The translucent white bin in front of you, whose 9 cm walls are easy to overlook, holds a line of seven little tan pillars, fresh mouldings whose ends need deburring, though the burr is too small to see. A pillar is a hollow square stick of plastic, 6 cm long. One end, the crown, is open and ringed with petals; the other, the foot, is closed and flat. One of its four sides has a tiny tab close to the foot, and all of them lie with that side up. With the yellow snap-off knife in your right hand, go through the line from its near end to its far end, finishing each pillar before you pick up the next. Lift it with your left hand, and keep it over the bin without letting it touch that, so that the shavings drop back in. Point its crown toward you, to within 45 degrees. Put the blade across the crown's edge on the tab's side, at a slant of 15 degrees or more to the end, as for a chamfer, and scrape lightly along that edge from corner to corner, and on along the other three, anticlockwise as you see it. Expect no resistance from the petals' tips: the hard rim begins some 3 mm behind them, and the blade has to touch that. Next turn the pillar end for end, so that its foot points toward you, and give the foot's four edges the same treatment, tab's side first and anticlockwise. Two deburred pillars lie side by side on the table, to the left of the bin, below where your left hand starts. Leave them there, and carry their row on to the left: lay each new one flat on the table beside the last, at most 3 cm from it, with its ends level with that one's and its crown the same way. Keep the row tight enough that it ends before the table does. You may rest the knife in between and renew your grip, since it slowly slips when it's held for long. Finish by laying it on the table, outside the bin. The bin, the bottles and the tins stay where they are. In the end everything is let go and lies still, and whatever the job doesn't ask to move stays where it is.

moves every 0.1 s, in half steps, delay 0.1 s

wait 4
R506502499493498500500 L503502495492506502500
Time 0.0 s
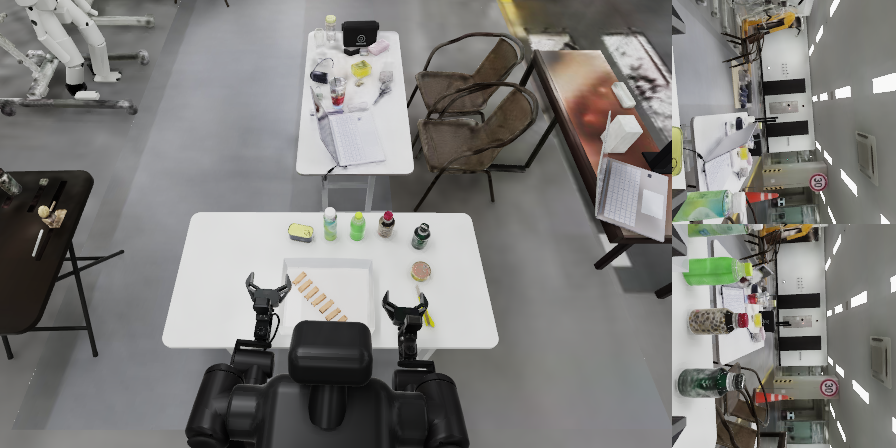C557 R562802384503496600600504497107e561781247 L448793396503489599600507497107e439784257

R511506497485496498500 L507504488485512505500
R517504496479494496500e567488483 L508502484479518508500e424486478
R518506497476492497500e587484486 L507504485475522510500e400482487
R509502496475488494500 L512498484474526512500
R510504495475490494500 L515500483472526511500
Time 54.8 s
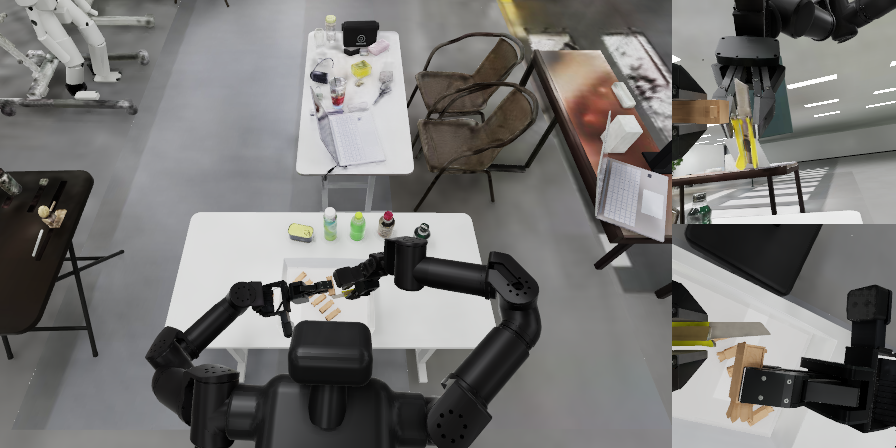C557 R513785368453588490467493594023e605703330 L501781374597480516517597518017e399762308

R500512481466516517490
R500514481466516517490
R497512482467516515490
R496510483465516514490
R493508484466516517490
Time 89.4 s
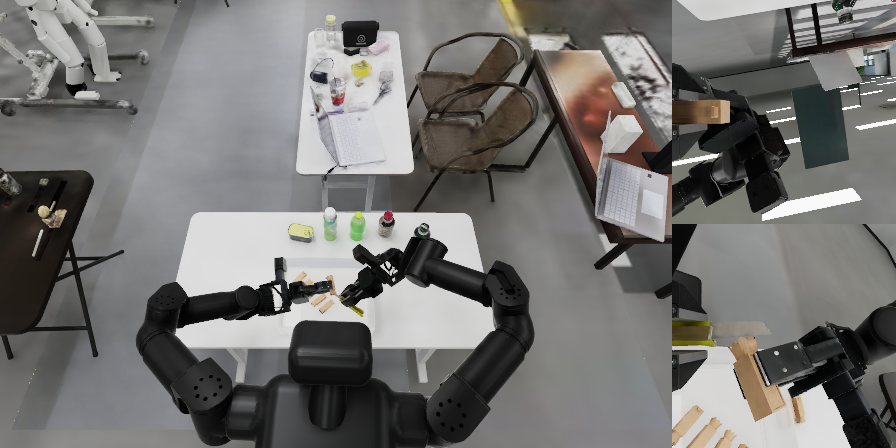C557 R510788365425557466490541591023e605715330 L501781374597480516482403482017e394737327

R500506500
R500506500
R502506501
R504504500
R504504500 L502500497
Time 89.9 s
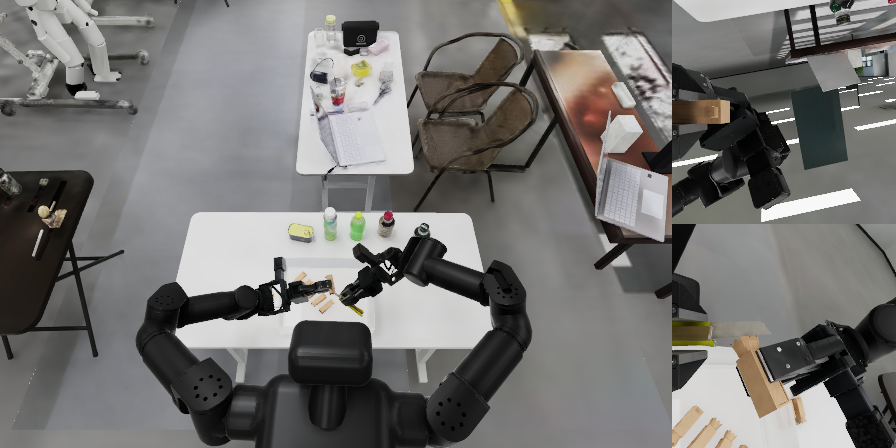C557 R510788365425556465489541590023e604716331 L500781375597480517483403482017e394737327

R504504500 L502500497
R504506500
R504506500
R503504499
R503504499
R503504499
R503504499
R499506497
R495506497500502500490
R490508496
R489506495
R488504497
R487504499
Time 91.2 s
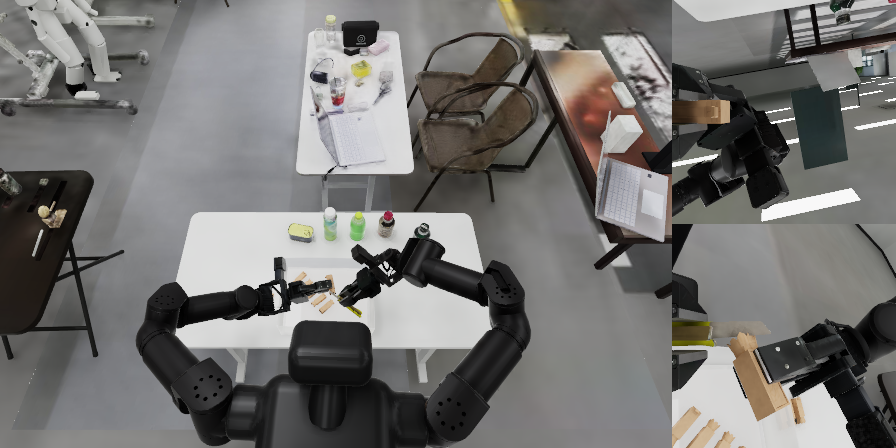C557 R508789364425556466490541590023e604717331 L500781374596480516483403482017e394737327

R485504498
R487504499
R492500490
R496496481
R502490466
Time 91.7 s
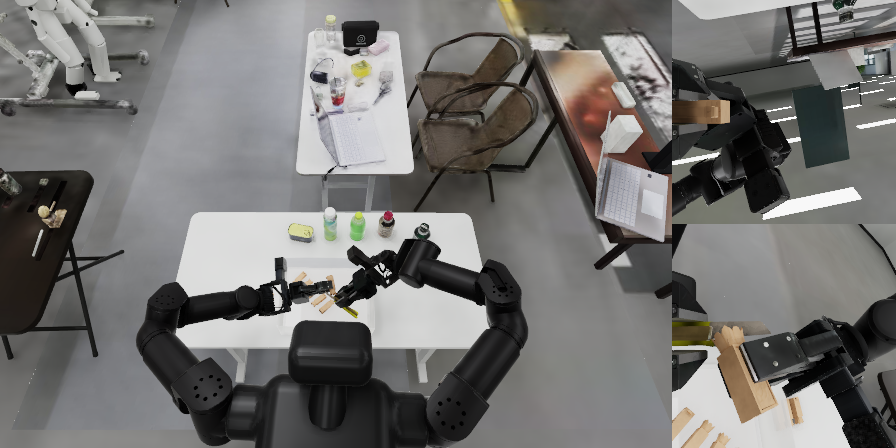C557 R505789363425557467491541591023e603717331 L501781374597479516482403482017e394737327

R504488463 L498502503
R505494473 L498502503
R503498483505504492490 L498502503545490507490
R503502488511508483490 L498500503588480515490
R502496485512506481490 L499498497599478515490
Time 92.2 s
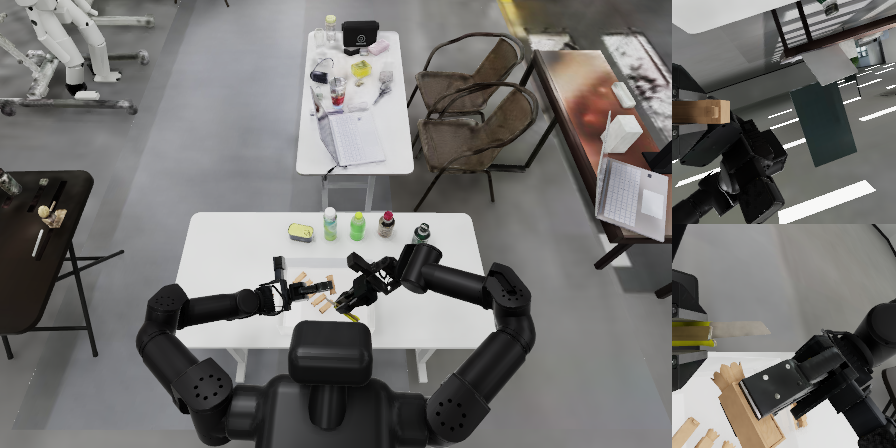C557 R506789359427562472496537593023e606714329 L501781375597480515490414450017e395739326

R502496485513506480490 L499498497599478515490
R502496485513508480490 L499502497599478515490
R502494485513508480490 L499506497598478516490
R503492488513508480490 L498508499598478516490
R502492489514506481490 L499506502598480516490
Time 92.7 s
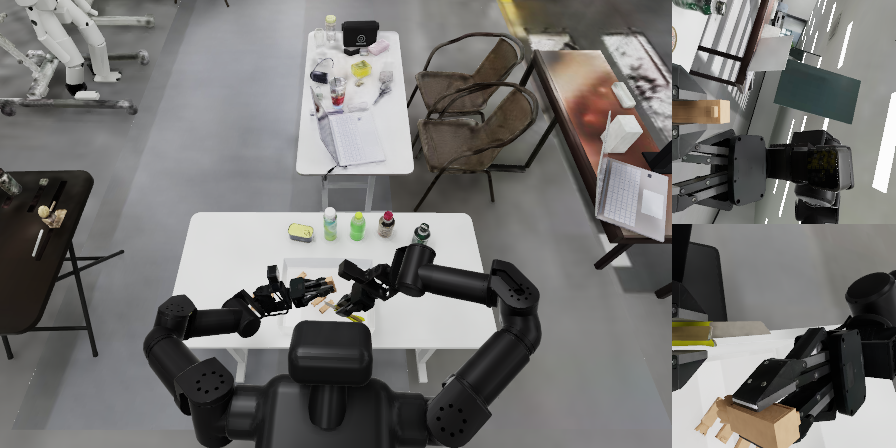C557 R507789357439578487512525596023e607708329 L501780374597479515514490401017e398746324

R500492488514506481490 L500506504589480516490
R500494488506502490490 L497502508559486508490
R499494490506502490490 L497498508552488507490
R501498494505502492490 L498498503547490508490
R500494493507502488490 L498494511554488508490
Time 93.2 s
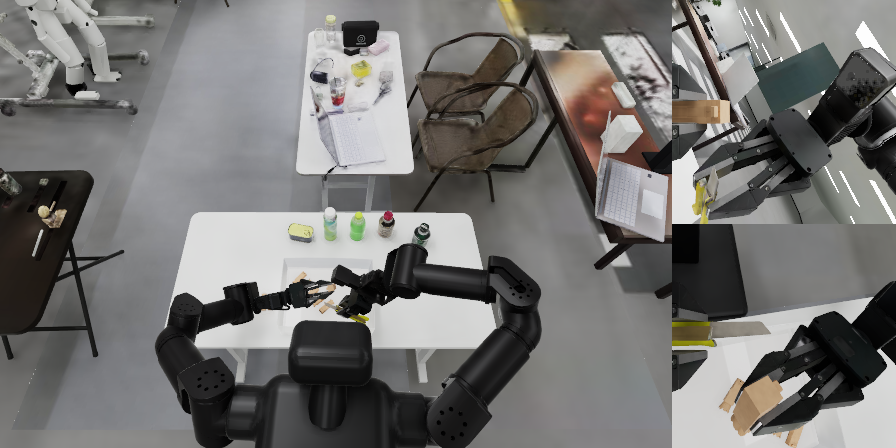C557 R508787356448585497519515597023e605704330 L501781373597480515523549416017e402750325

R502498497505502492490 L497496508548488506490
R499494494507502488490 L495494511557484507490
R500498496504502490490 L496496507548488506490
R498496496507502488490 L496486510564486507490
R503498502511508483490 L500494504590480514490
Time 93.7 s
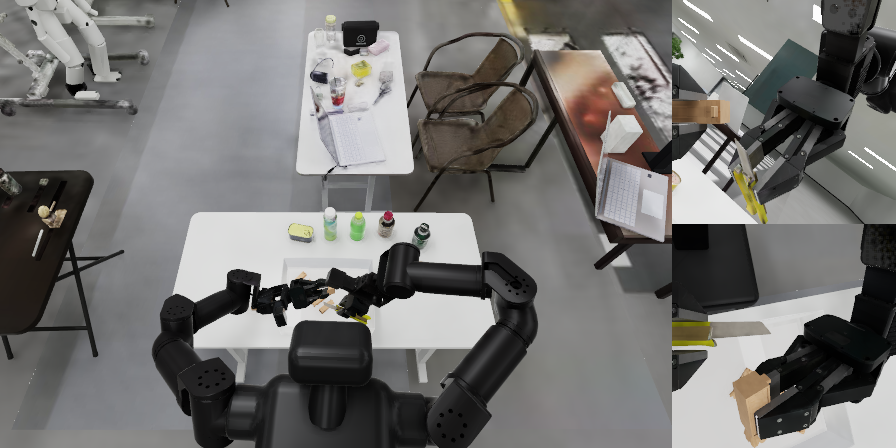C557 R509787357458590506526506597023e601701333 L501782374597481515524586455017e400750323

R499496502511504483490 L500486504602478514490
R498498503510502485490 L500486500602478514490
R498500499505502492490 L499488497558488505490
R499500494 L500492496513498498490
R501502494
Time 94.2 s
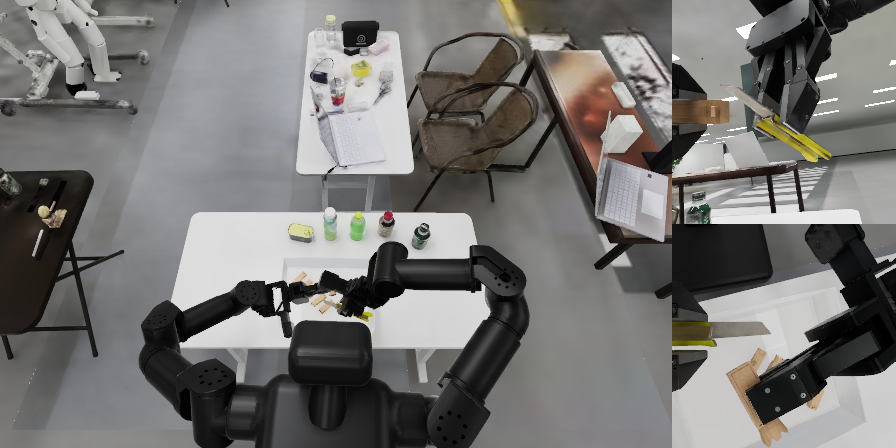C557 R509787358467593514529496596023e597698336 L501781374597480516517597518017e394748318

R500502493
R500502493
R500502493
R500502496
hold
hold
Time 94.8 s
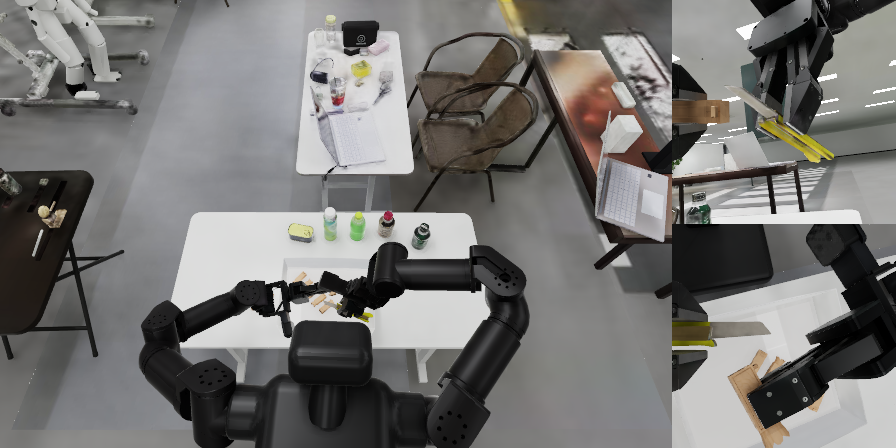C557 R509787358467594513529497596023e597698336 L501781374597480516517597518017e394748318

hold
R501498506
R503498514
R504496519
R506496518
R504498512
R504498512
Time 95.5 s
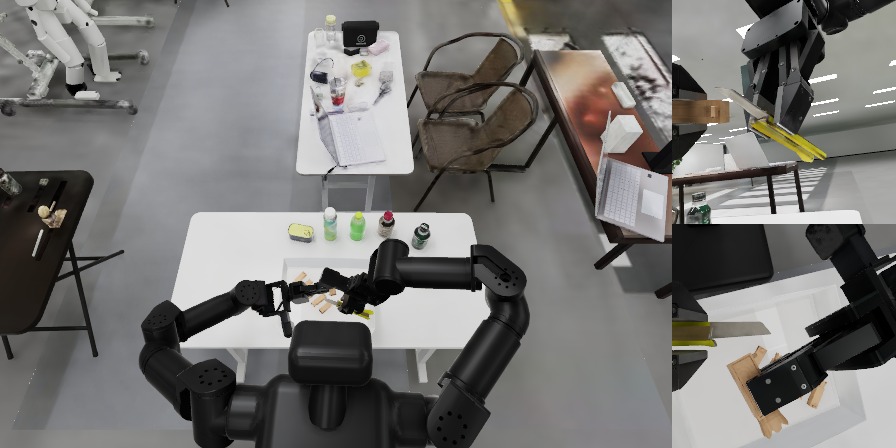C557 R510786360467594513529497596023e596698335 L501781374597480516517597518017e394748318

R503496514
R504496512
R503496511
R504496512
R503498511
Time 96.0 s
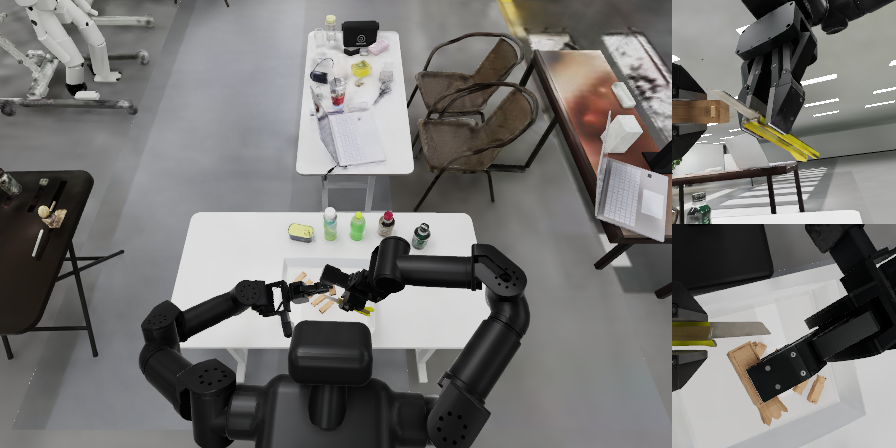C557 R510786363467594513529497596023e596697335 L501781374597480516517597518017e394748318

R501498506
hold
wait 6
R502504504
R501510506
R503514507
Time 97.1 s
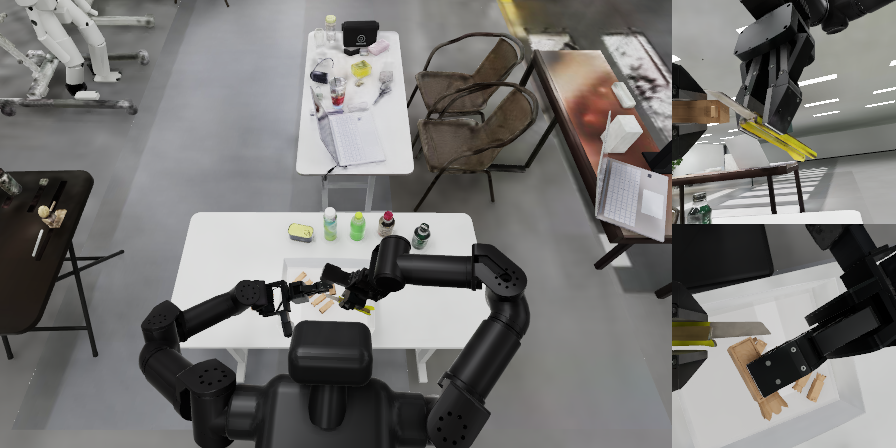C557 R510786363467594513529497596023e596698335 L501781374597480516517597518017e394748318

R504516505
R505516503
R505516503
R506516506505496503490
R505518508507492507490
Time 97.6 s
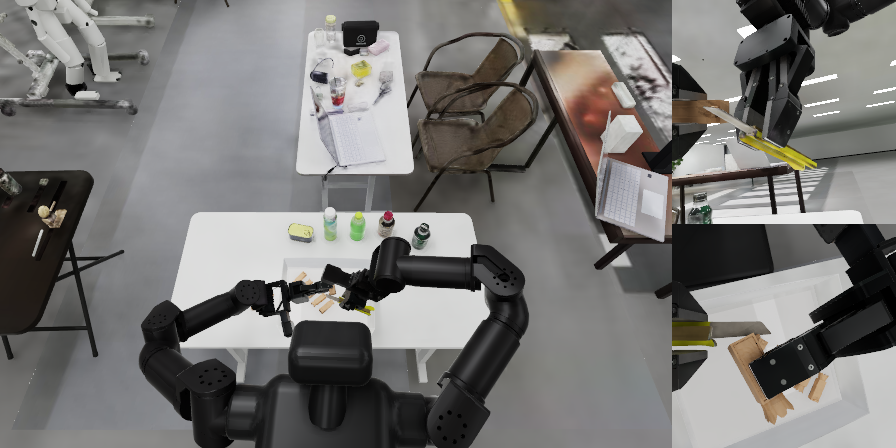C557 R511789364466593514527496596023e598700335 L501780375597480516517597518017e394748318

R502518504513486513490
R500518500519480519490
R501520487517478522490
R504522486515478521490
R504520490516478519490
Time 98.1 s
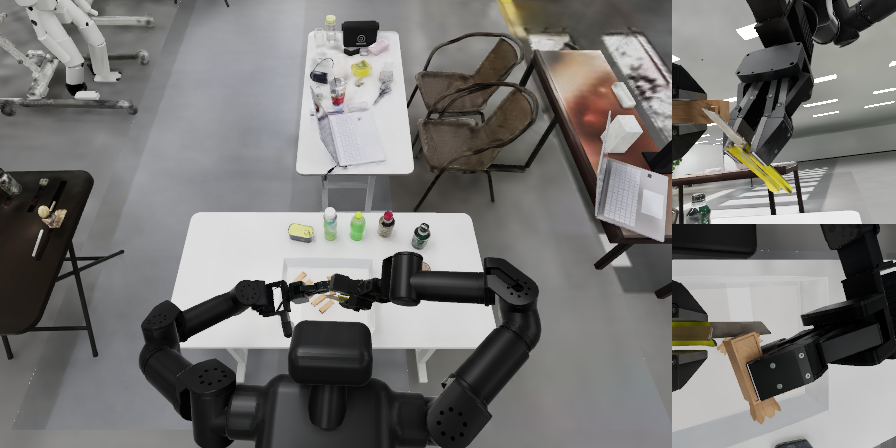C557 R510792367448582522511481597023e607706328 L501780374597480516517597518017e394748318

R501518494518478521490
R503518495518478521490
R506518499516478519490
R502516504516478519490
R500514507516480519490
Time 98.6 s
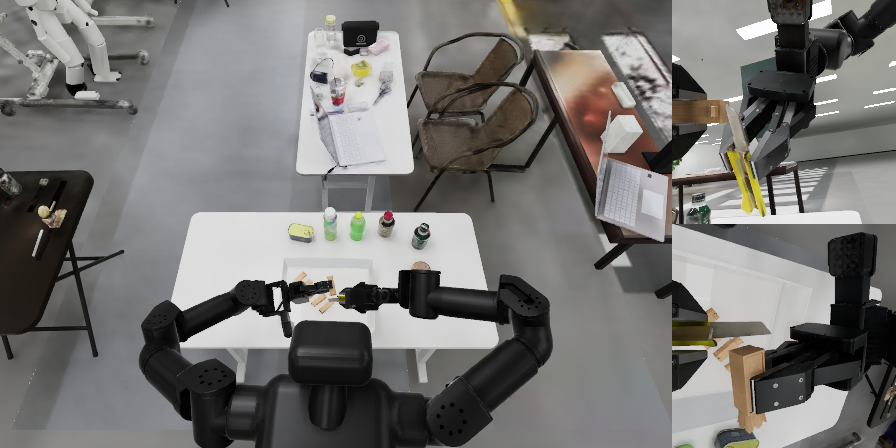C557 R509793369428566524496462592023e614713322 L501781374597480516517597518017e394748318

R500514507516480519490
R499512509516478519490
R501514503509488512490
R496510502505492508490
R489500503508488510490
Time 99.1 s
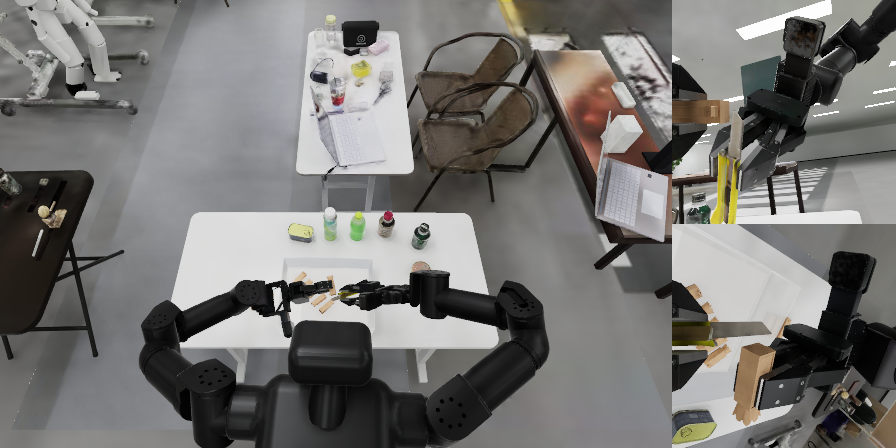C557 R508794372417552520489449585023e614719321 L501781374597480516517597518017e394748318

R491500506507490507490
R493502503
R493498500
R493498500
R494498501
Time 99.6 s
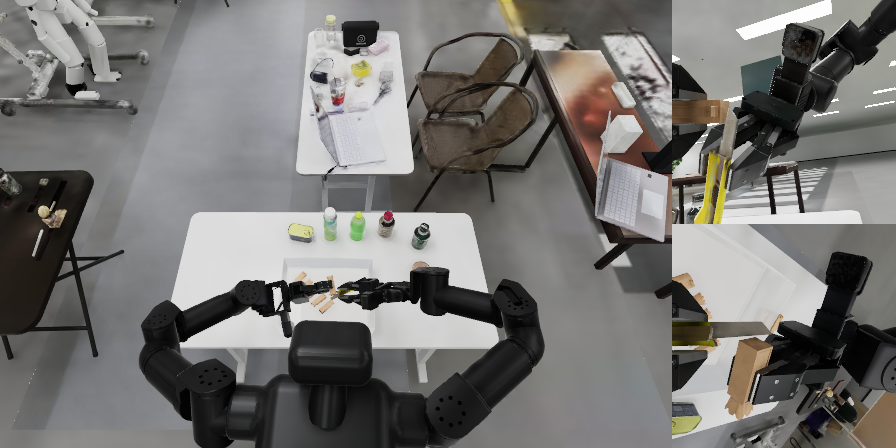C557 R507793374415549519487446583023e612720322 L501781374597480516517597518017e394748318

R494498499
R494498499
R494498499
R494498499
R497496498
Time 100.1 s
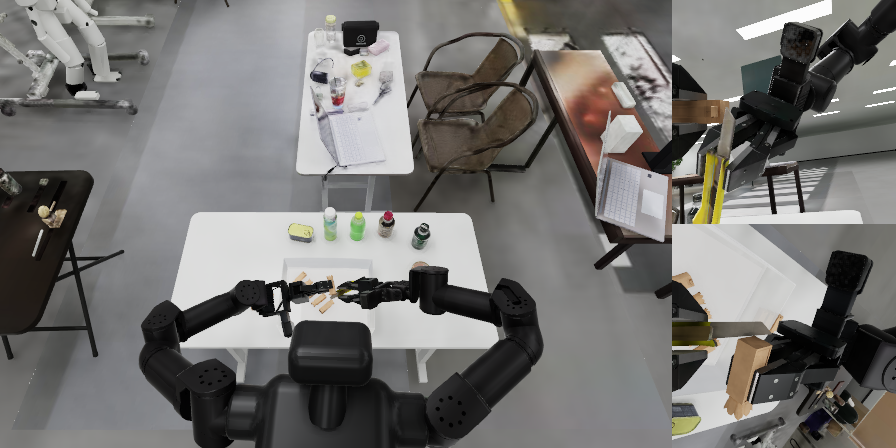C557 R506793374415549518487446583023e612720323 L501781374597480516517597518017e394748318

R497496498
R497496498
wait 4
R503498502
R507498504501500503490
R511498505
R516500505
R517500506
R517500506
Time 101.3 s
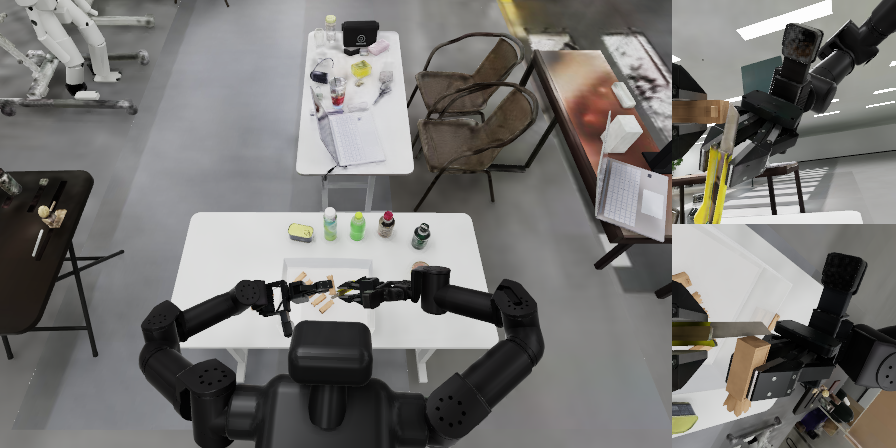C557 R508792374414547518487446583023e613720322 L501780374597480516517597518017e394748318

R520498505500500493490
R522496507498500485490
R521496497497500475490
R519498488497500467490
R513494482498496466490
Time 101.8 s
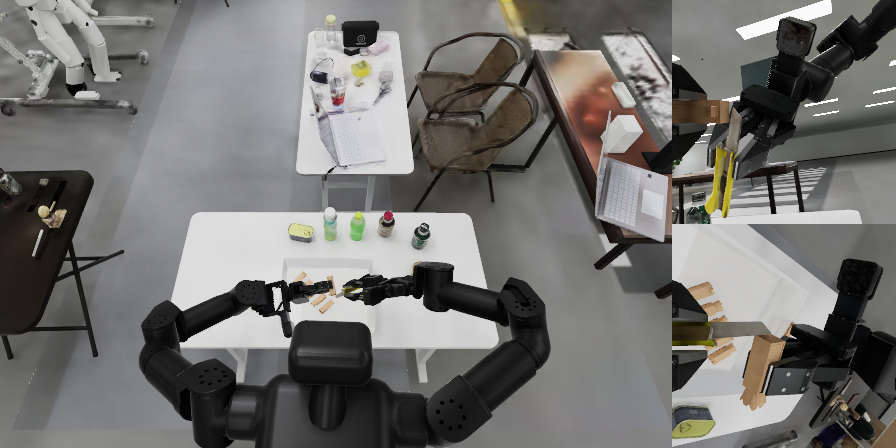C557 R513792374423562517479451585023e614714321 L501781374597480516517597518017e394748318

R512490484499496464490
R509486489497496463490
R504482490497496463490
R501482498497496463490
R500480500497496463490
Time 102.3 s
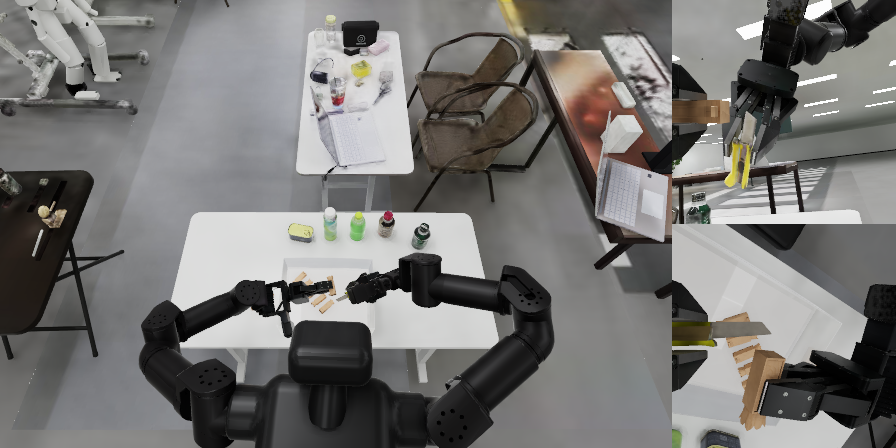C557 R516789372447584512463464586023e610703325 L501781374597480516517597518017e394748318

R496484507498496468490
R492486509500494474490
R495496508500496486490
R495498508
R500504504
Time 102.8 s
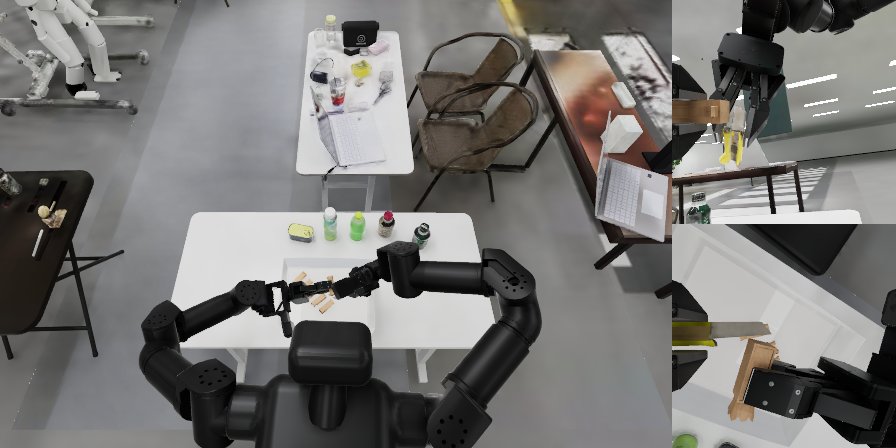C557 R514786374463592511455472585023e602696331 L501781374597480516517597518017e394748318

R498506503
R497508501
R499508502
R500506500
R502504501
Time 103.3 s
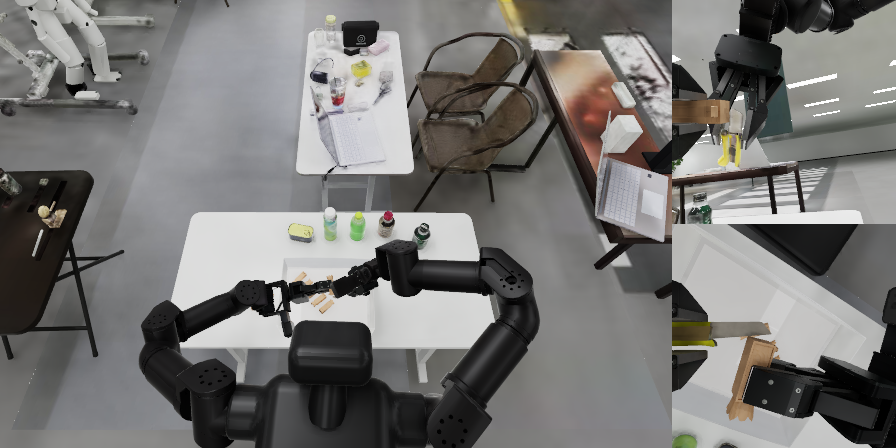C557 R514787374463592510455472585023e601696332 L501781374597480516517597518017e394748318

R502504501
R502504501
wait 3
R500498500
R498492499
R498488499
R497484498
R497482498
R497482498
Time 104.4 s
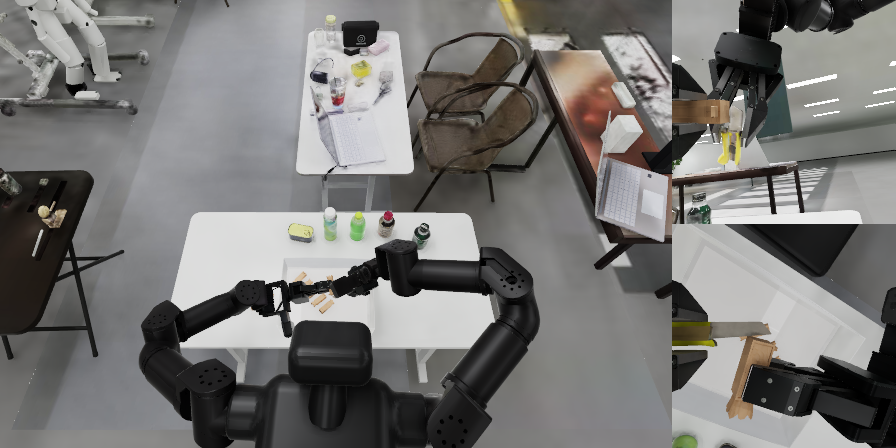C557 R514785374463593510455473585023e601695332 L501781374597480516517597518017e394748318

R497484498495504504490
R498486496489506507490
R502496489479510511490
R507506481472514515490
R509514475466516517490
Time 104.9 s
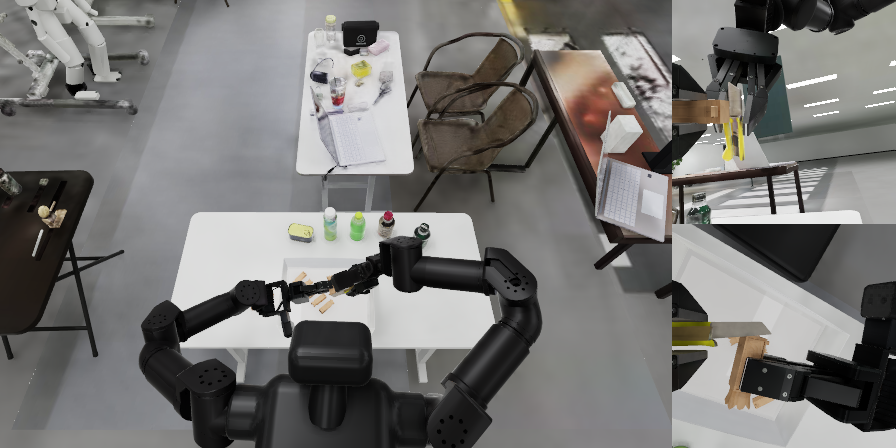C557 R513783371457590500462482591023e603697331 L501781374597480516517597518017e394748318

R506514475466518517490
R501512479466516517490
R499512478466516517490
R497512482466516517490
R496510481466514517490
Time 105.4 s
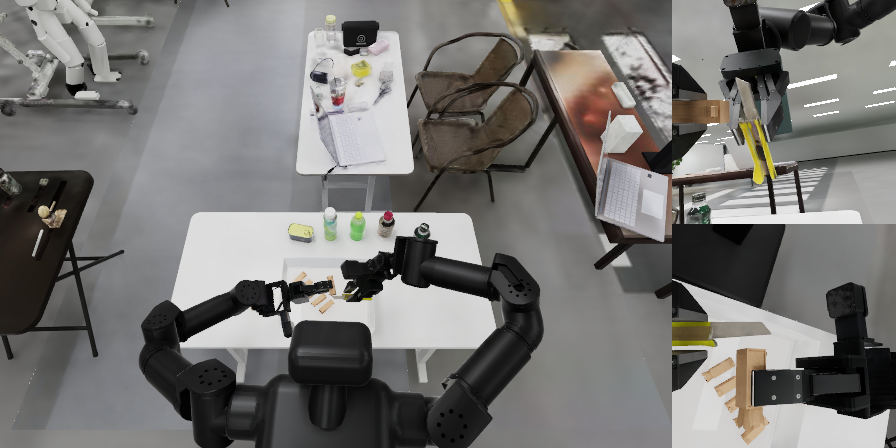C557 R513786366443580482477506597023e606704329 L501781374597480516517597518017e394748318

R494510482467516515490
R493508484467516515490
R492508486466514517490
R493508489466516517490
R494508491470514514490
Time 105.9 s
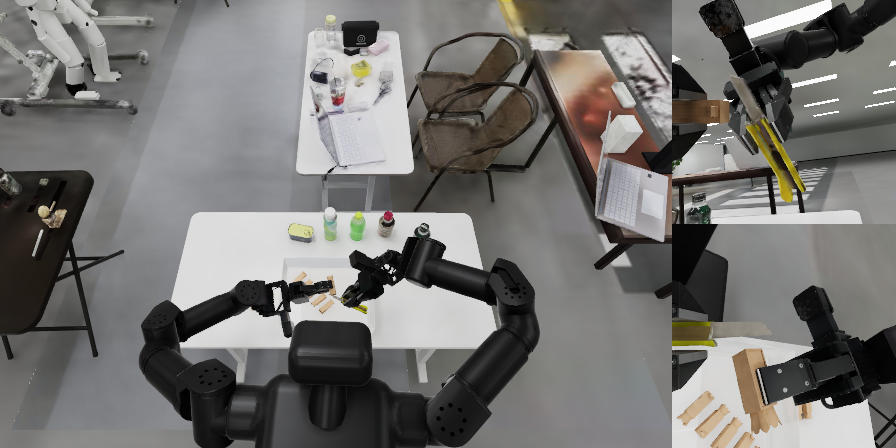C557 R511788363429564470488532594023e606711329 L501781374597480516517597518017e394748318

R494504494476510511490
R497504501487504506490
R498502503
R498500503
R498500503
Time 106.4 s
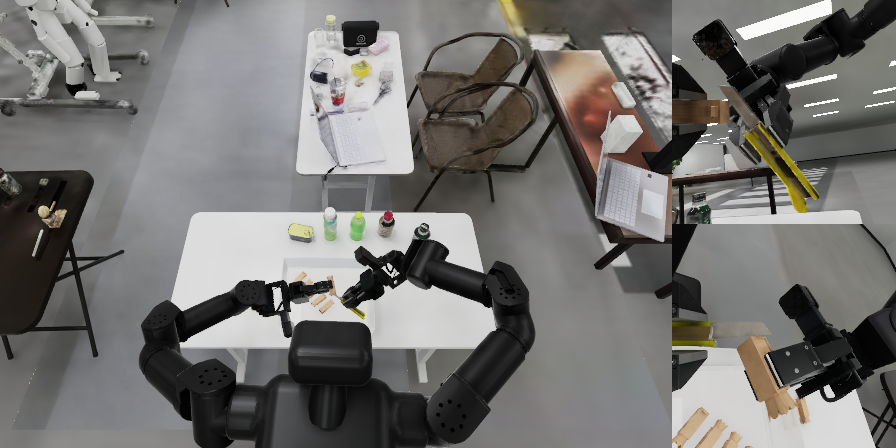C557 R511789363425557466490541591023e606715330 L501781374597480516517597518017e394748318

hold
R501498503
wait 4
R494498501
R488500500
R485502498
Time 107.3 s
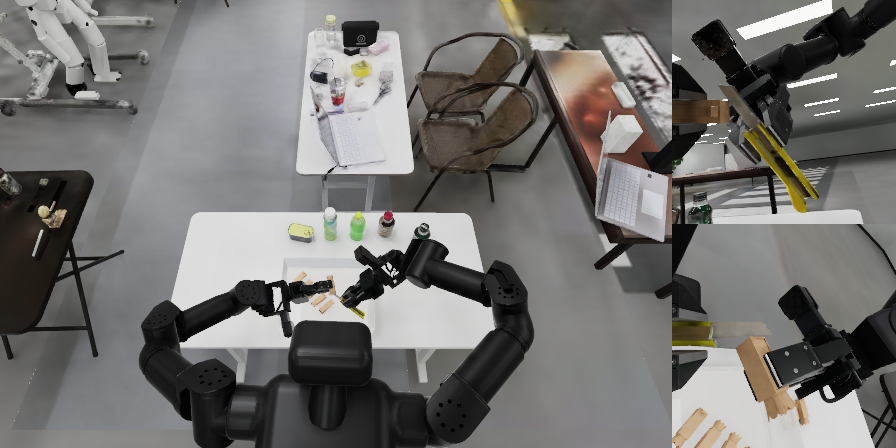C557 R510789364425556466490541591023e605715330 L501781374597480516517597518017e394748318

R487504499
R487504499
R487504499
R487504499
R487504499
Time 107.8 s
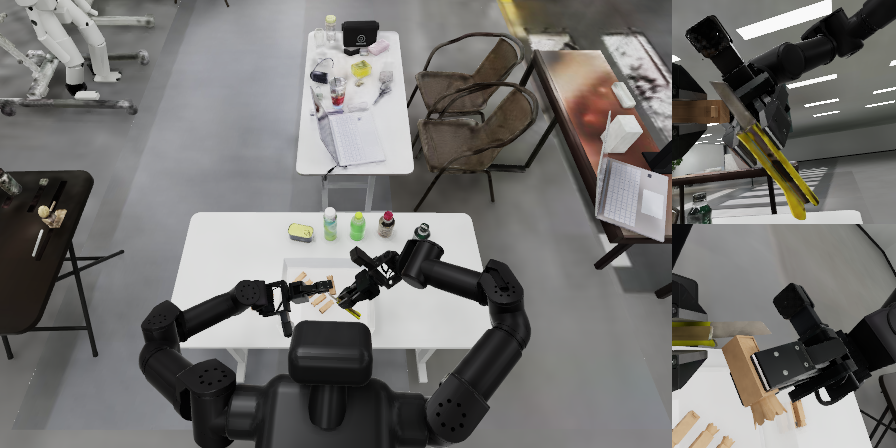C557 R507790363425556466490541590023e604715331 L501781374597480516517597518017e394748318

R490500489
R495494478
R502488466 L486504503499500509490
R506488464 L475506506498500518490
R524492473499508494490 L458510511496498526490
